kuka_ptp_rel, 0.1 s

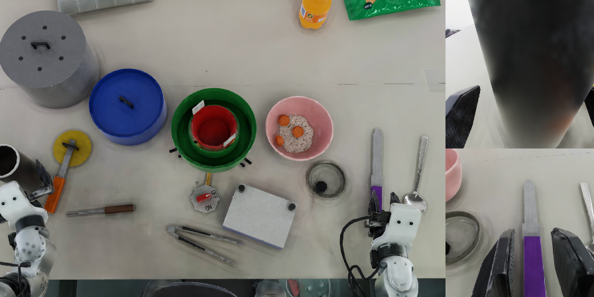R joints 12 -43 -11 -11 48 14 4, 290 -299 56, 93 0 -36, 0 -100 1, 29. L joints -10 83 -66 4 -93 -56 32, 267 395 53, 83 49 -25, 51 -86 0, 80. Camera 93 -16 923, 29 3 -96, 10 -99 0

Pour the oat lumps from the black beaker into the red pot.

R: GRIP(28.3)
L: PTP_REL {A1 -0.42, A2 -0.47, A3 0.11, A4 0.82, A5 -0.32, A6 0.50, A7 -0.52}
L: GRIP(80.5)
